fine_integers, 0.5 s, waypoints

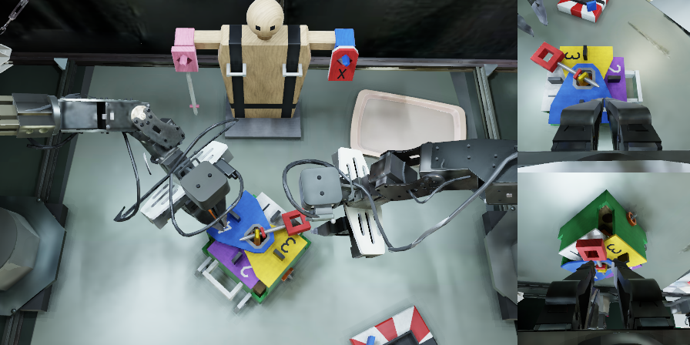R 31 -59 141, -6 54 -84, -99 -13 -2, 17. L 32 87 126, -45 -49 -75, -75 66 2, 0. Camera -176 27 808, 40 0 -92, 2 -100 0
3092,-5882,14115,-20296,17638,5849,1742,3160,8677,12553,10221,-22249,3619,0

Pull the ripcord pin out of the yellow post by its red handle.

3279,-6097,13074,-20397,17968,5683,6378,3117,8766,10754,10239,-22257,3636,0
